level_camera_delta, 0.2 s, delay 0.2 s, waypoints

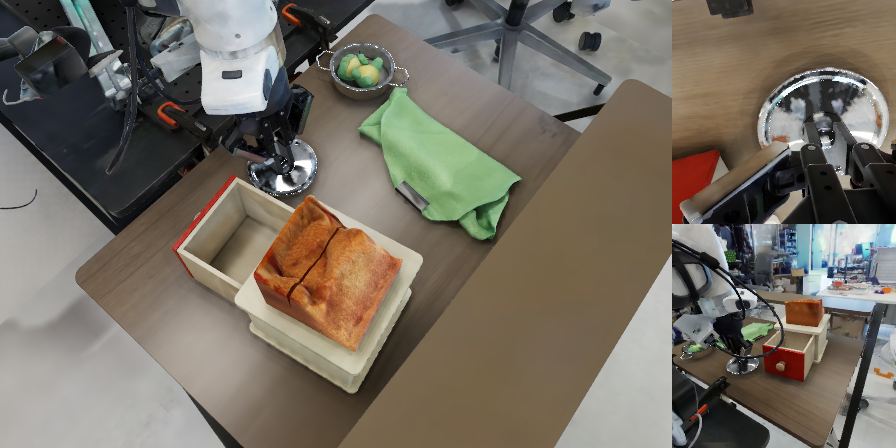R -73 601 402, 13 99 -11, 73 -2 68, 17. Camera 629, 0 89 45, 100 0 0

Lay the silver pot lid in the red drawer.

R478384446506484511483
